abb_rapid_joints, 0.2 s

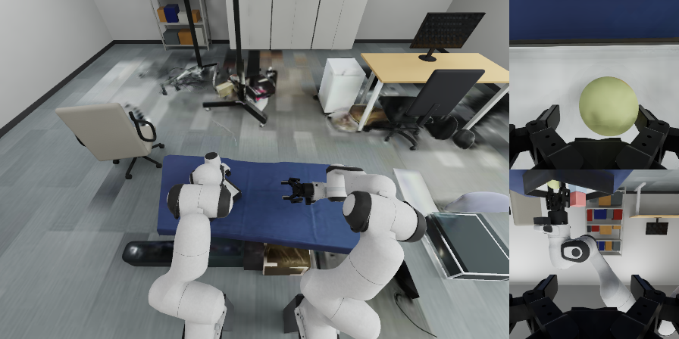R joints -37 27 24 -124 72 91 -12, 511 -112 250, 0 100 0, -100 0 0, 85. L joints -12 41 15 -103 -16 142 10, 652 271 32, 0 0 -100, -69 -73 0, 85. Camera -94 12 1149, 64 2 -77, 3 -100 -1
T_ROB_R: MoveAbsJ [-36.8,26.8,24.3,-123.8,72.0,90.8,-11.9], vmax, fine, tool0;
T_ROB_R: g_MoveTo 85.0;
T_ROB_L: MoveAbsJ [-12.3,41.2,15.1,-102.5,-16.1,141.8,10.3], vmax, fine, tool0;
T_ROB_L: g_MoveTo 84.7;

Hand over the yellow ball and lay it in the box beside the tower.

T_ROB_R: MoveAbsJ [-36.8,26.8,24.3,-123.8,72.0,90.9,-11.9], vmax, fine, tool0;
T_ROB_R: g_MoveTo 84.8;
T_ROB_L: MoveAbsJ [-12.9,37.0,16.1,-103.1,-14.4,138.0,9.1], vmax, fine, tool0;
T_ROB_L: g_MoveTo 85.0;
